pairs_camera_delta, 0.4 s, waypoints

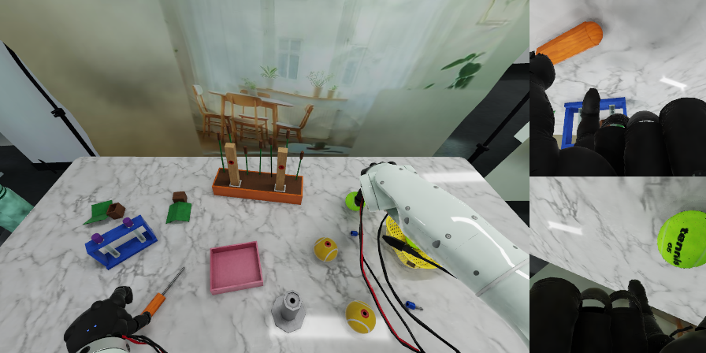R 323 56 661, 1 65 76, -50 66 -56, 81, tips -31 -92 204, -21 -196 195, -10 -130 105, 7 -131 92, 23 -123 99. L -281 296 477, 16 40 90, -88 -35 32, 45, tips -34 116 208, -38 177 193, -21 130 100, -12 126 85, 11 123 92. Camera 611, 0 -68 -74

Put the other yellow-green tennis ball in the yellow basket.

R: position x=-12 y=-1 z=+15 rotation rx=-1.9 ry=-0.4 rz=+0.4 grip=+2 thumb thumb_x=+0 thumb_y=+0 thumb_z=+0 index index_x=+0 index_y=+0 index_z=+0 | L: position x=+0 y=+0 z=+0 rotation rx=+0.1 ry=+0.0 rz=+0.0 grip=+3 thumb thumb_x=+1 thumb_y=+0 thumb_z=+0 index index_x=+0 index_y=+0 index_z=+0 little little_x=+0 little_y=+0 little_z=+0
